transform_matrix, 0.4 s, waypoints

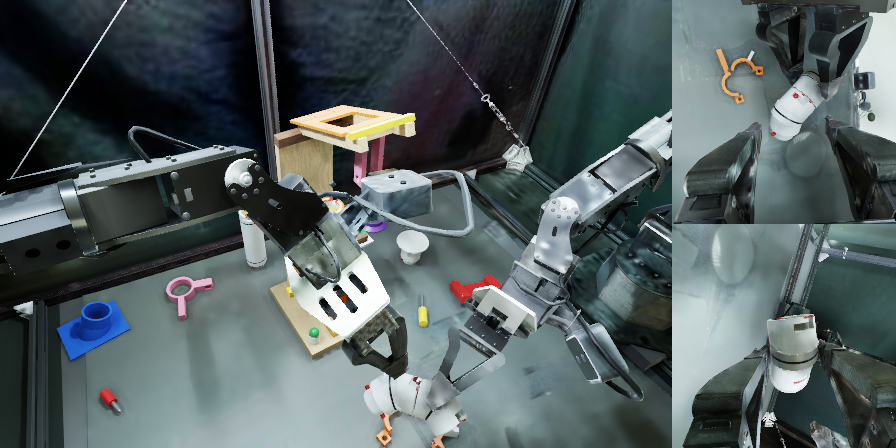R -70 4 210, -33 79 -51, -32 42 85, 36. L -25 44 257, -32 -47 -82, -94 3 35, 52. Camera -225 189 633, 67 -32 -67, -42 -91 1
right matrix: -0.888 -0.323 -0.327 -0.070 -0.443 0.416 0.794 0.004 -0.121 0.850 -0.512 0.210; gripper: 0.036
left matrix: 0.137 -0.938 -0.320 -0.025 -0.883 0.031 -0.468 0.044 0.449 0.346 -0.824 0.257; gripper: 0.052

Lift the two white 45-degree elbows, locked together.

right matrix: -0.748 -0.505 -0.431 -0.062 -0.615 0.285 0.735 0.001 -0.248 0.815 -0.524 0.210; gripper: 0.000
left matrix: 0.136 -0.938 -0.320 -0.025 -0.884 0.031 -0.467 0.044 0.448 0.347 -0.824 0.257
